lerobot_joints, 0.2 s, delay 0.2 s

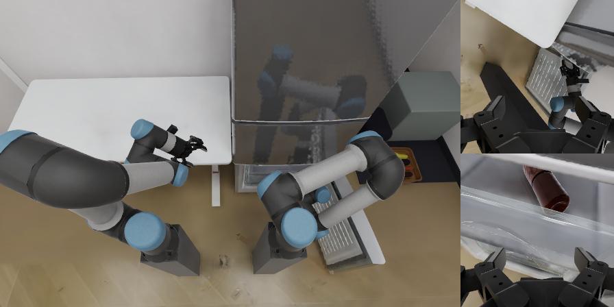R joints -247 -2 130 -231 -45 -80, 413 -420 230, 72 14 -68, 28 -95 10, 85. L joints -204 -90 149 -167 -125 -59, 327 102 598, 1 -62 -78, 49 -68 55, 85. Camera -191 -20 1560, 49 -1 -87, -2 -100 0
{"right_j1.pos": -246.8, "right_j2.pos": -2.2, "right_j3.pos": 129.9, "right_j4.pos": -230.5, "right_j5.pos": -44.5, "right_j6.pos": -80.2, "right_grip.pos": 100, "left_j1.pos": -203.5, "left_j2.pos": -90.3, "left_j3.pos": 149.2, "left_j4.pos": -167.2, "left_j5.pos": -124.6, "left_j6.pos": -58.9, "left_grip.pos": 100}

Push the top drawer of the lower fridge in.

{"right_j1.pos": -245.5, "right_j2.pos": 0.5, "right_j3.pos": 125.2, "right_j4.pos": -232.4, "right_j5.pos": -39.3, "right_j6.pos": -79.2, "right_grip.pos": 99, "left_j1.pos": -203.5, "left_j2.pos": -90.3, "left_j3.pos": 149.2, "left_j4.pos": -167.2, "left_j5.pos": -124.6, "left_j6.pos": -58.9, "left_grip.pos": 99}
